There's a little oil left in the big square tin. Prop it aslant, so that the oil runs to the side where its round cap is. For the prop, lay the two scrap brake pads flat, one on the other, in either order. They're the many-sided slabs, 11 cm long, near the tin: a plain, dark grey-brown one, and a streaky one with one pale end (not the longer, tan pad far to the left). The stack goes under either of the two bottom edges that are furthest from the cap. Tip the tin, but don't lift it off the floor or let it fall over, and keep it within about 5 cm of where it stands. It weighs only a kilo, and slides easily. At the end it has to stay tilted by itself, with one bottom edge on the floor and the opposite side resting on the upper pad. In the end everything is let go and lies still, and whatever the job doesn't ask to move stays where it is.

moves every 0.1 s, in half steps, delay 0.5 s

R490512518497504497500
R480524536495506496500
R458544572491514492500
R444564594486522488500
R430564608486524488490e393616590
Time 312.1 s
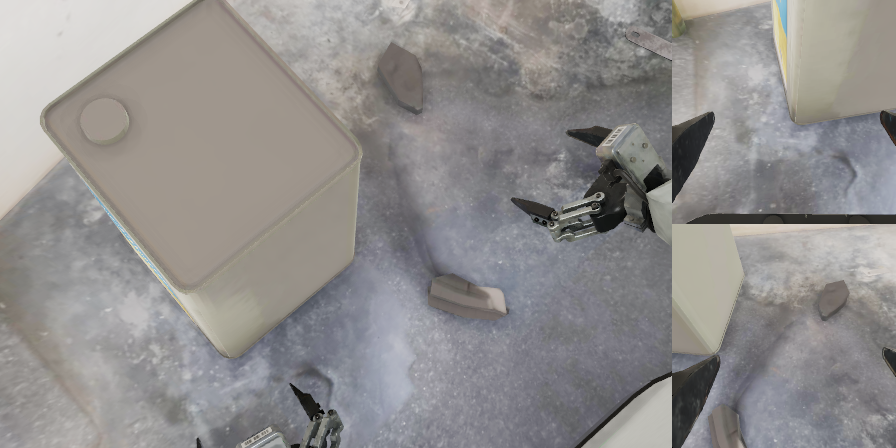C571 R558723344437559551565503576102e672645256 L481722280458559569586500552102e551644152

R430568608483524489490e389602607
R431568612484522484486
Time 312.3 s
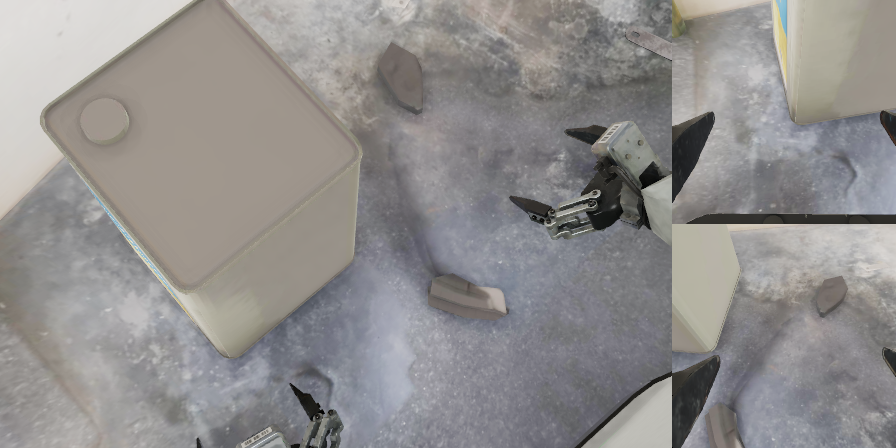C571 R556725347440562551566503575102e669650258 L481722280458559569586500552102e551644152

R430570611483524486491
R431562607485522487490
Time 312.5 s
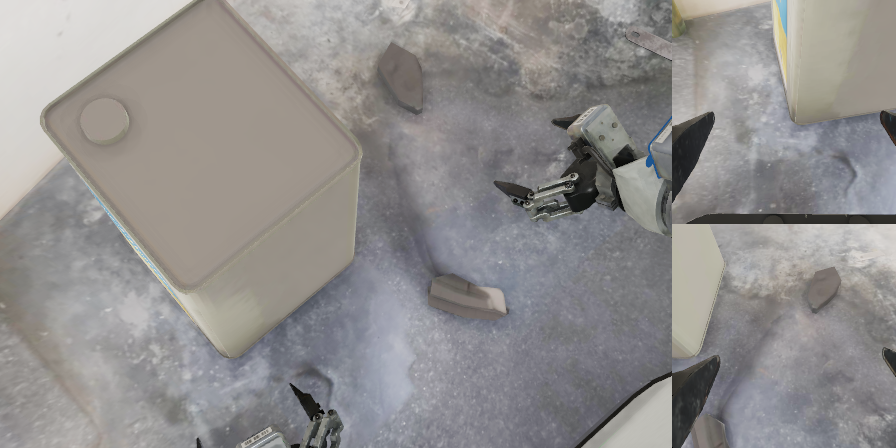C571 R552733356447568552572503569102e660659263 L481722280458559569586500552102e551644152

R442558606486520483493e412514666
R454540579490514487500e425504617
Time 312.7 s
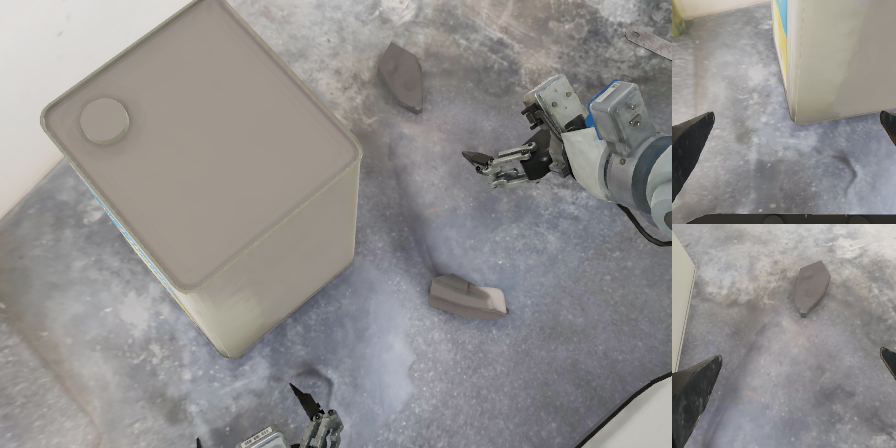C571 R546740367456573552578504562095e649670272 L481722280458559569586500552102e551644152

R468522557496508492500
R488512524498504496500
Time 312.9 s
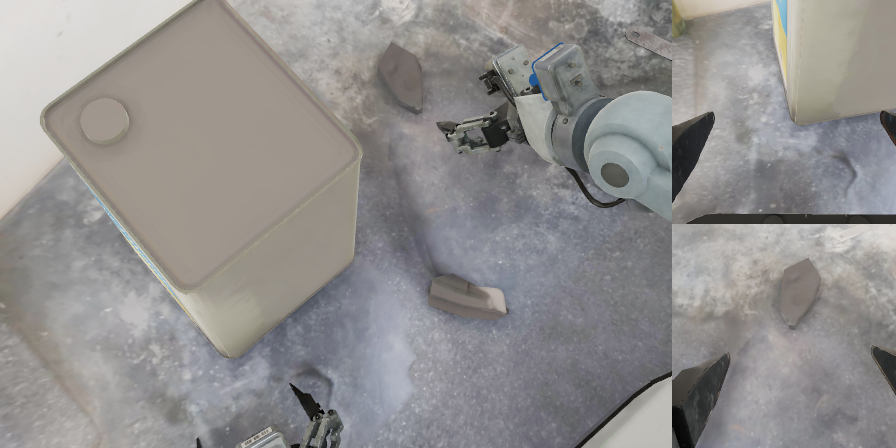C571 R539747377464579550584505553088e639676285 L481722280458559569586500552102e551644152

R493504505
Re502498510
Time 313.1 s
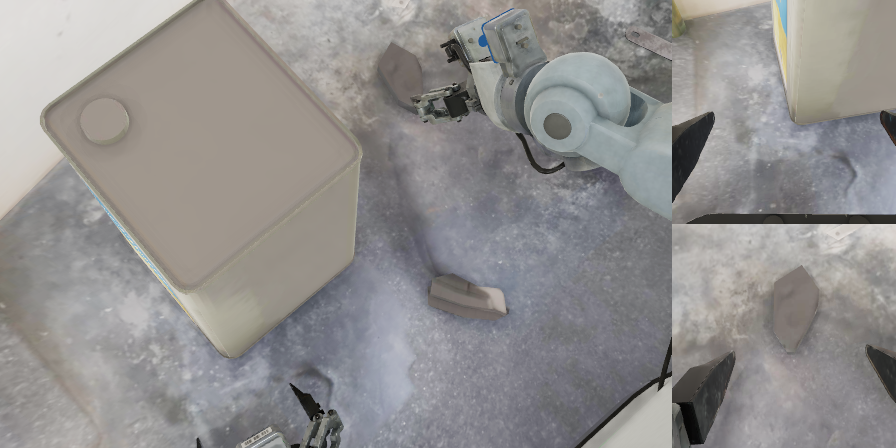C571 R535752385470582548588504548084e632679297 L481722280458559569586500552102e551644152

Re504498508
hold
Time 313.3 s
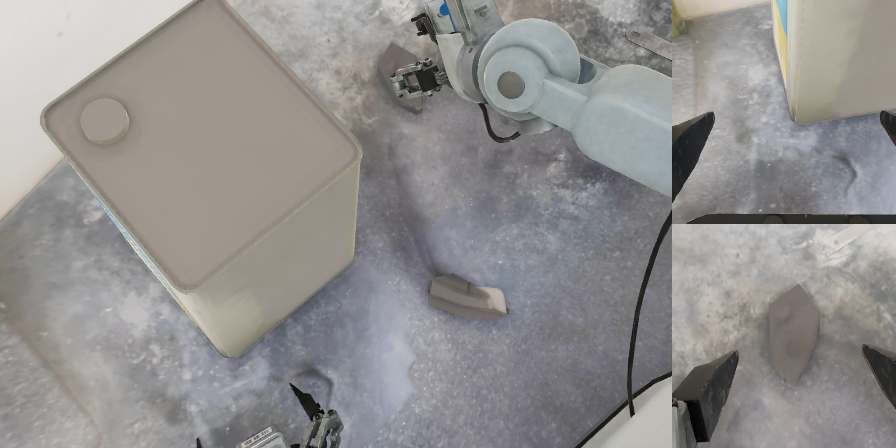C571 R531756393476585547590501544082e624679308 L481722280458559569586500552102e551644152

hold
hold
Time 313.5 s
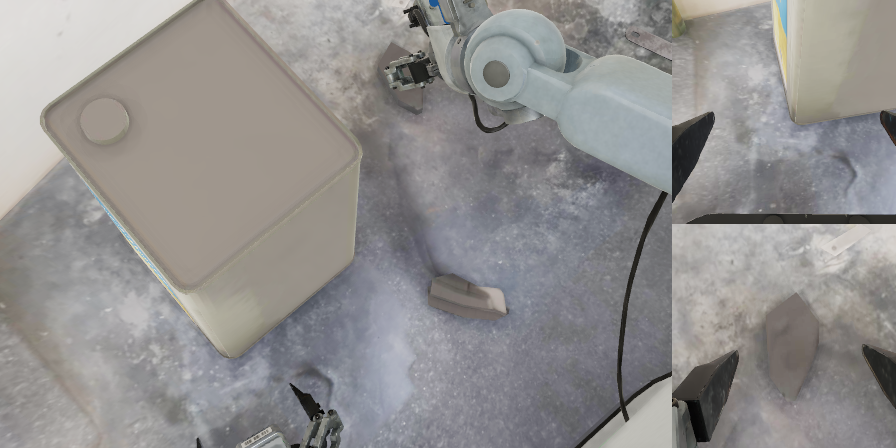C571 R530756394477585547590500543082e622679310 L481722280458559569586500552102e551644152

hold
R498514506
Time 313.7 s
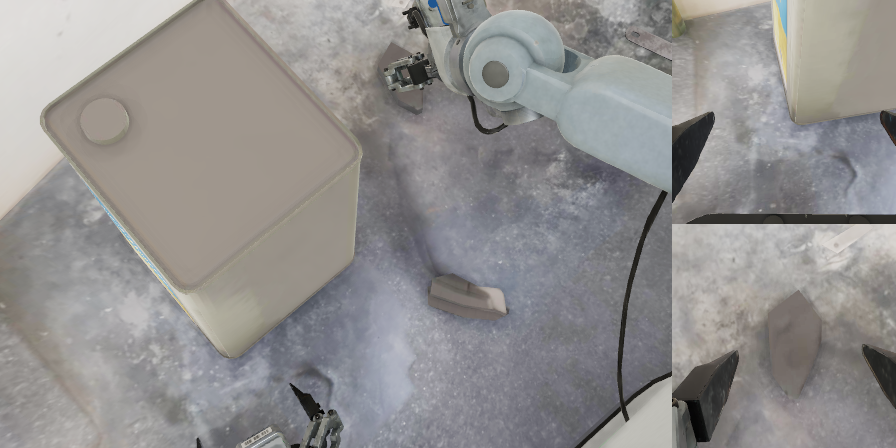C571 R530756394477585547590501543082e622679310 L481722280458559569586500552102e551644152

R494526513
R492548522e491488548
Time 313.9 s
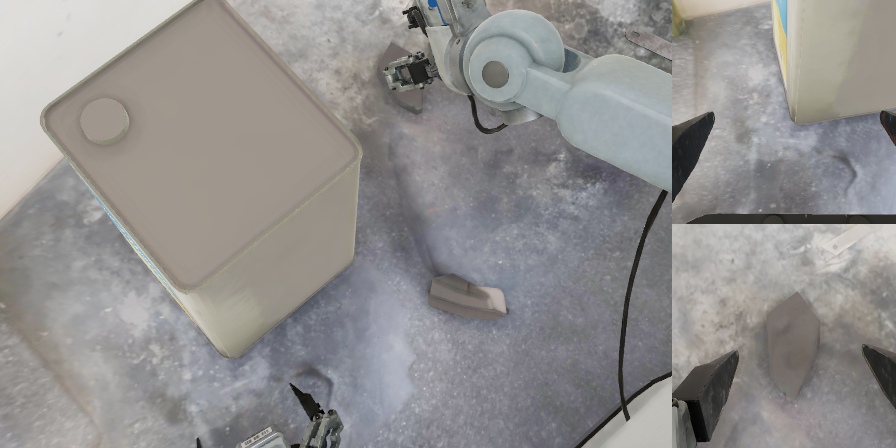C571 R530756394477585547590500543082e623679310 L481722280458559569586500552102e551644152

R488564527e487484559
R496566523500498497489
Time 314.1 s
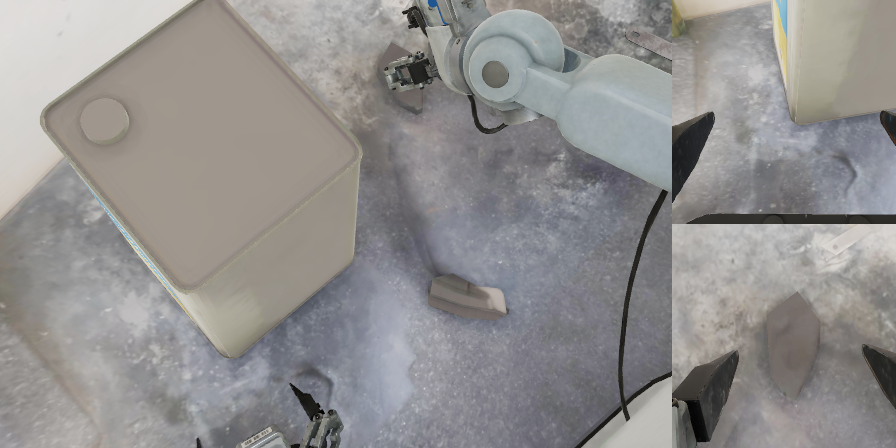C571 R530756394477585547590501543082e622679310 L481722280458559569586500552102e551644152

R497562513500498497489
R499544507500500497490
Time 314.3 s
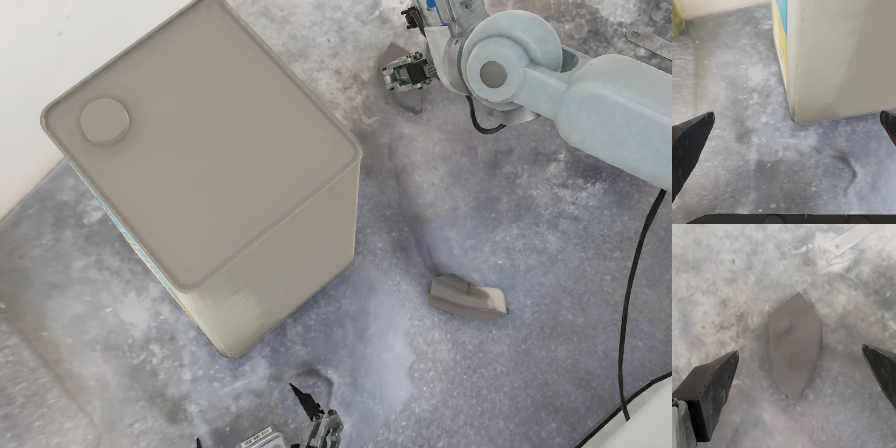C571 R529759395477585547590501543082e622678313 L481722280458559569586500552102e551644152

R498528499498500499495e493492523
R498512499500500500460e503492521
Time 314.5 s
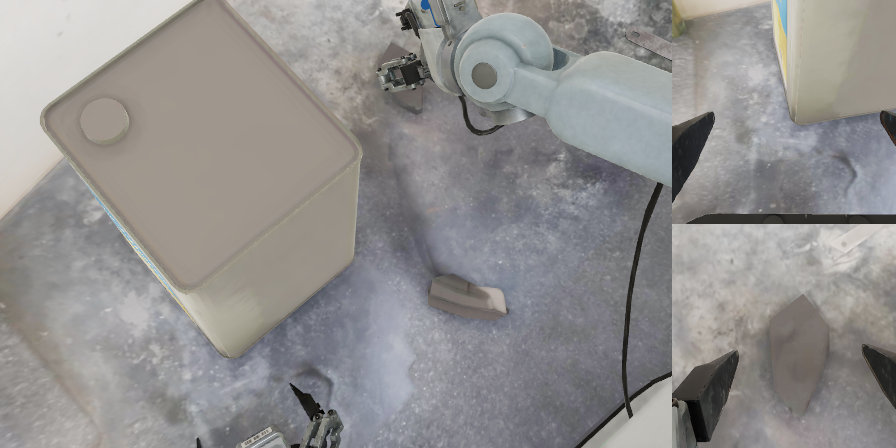C571 R527764398476585547590501543082e620677317 L481722280458559569586500552102e551644152

R505504504501498498460
R500500500500498500460
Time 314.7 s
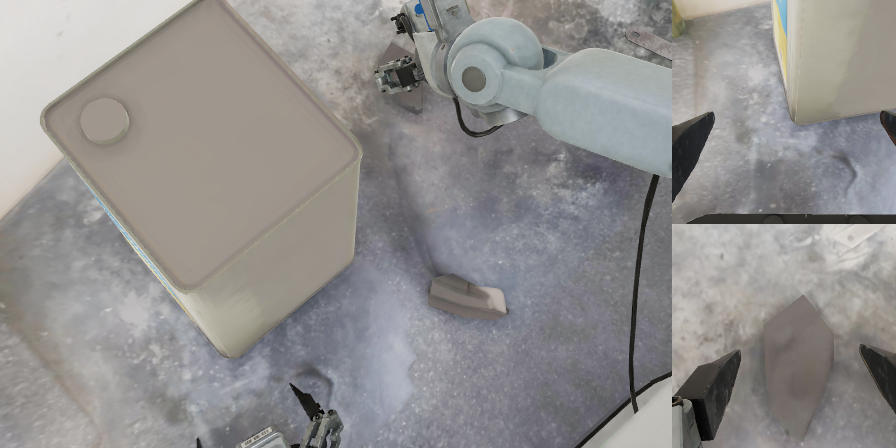C571 R527770400477585547590501543073e618677320 L481722280458559569586500552102e551644152

R500500500500500500460
R500500500500500500460
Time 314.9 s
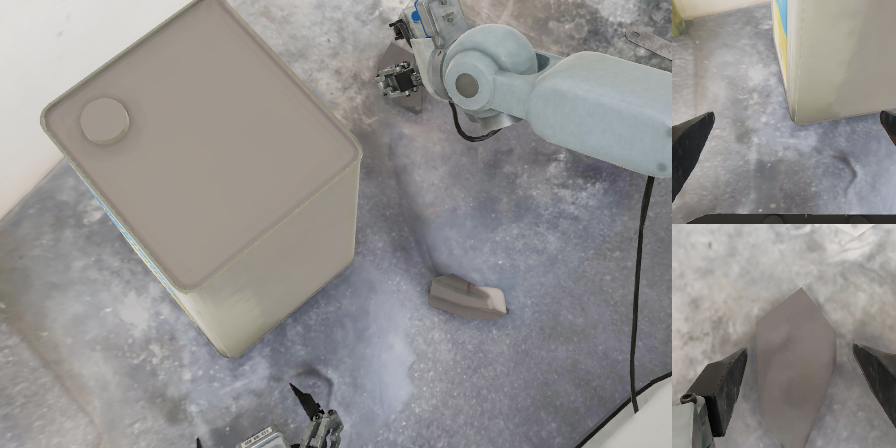C571 R526774399477586546590502543070e617676321 L481722280458559569586500552102e551644152

R500500500500500500460
hold
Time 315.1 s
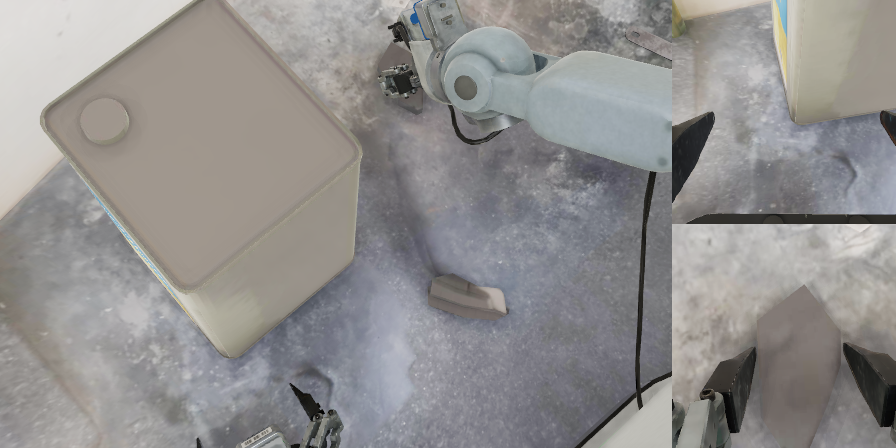C571 R527774400477585547590501543053e617675323 L481722280458559569586500552102e551644152

hold
hold
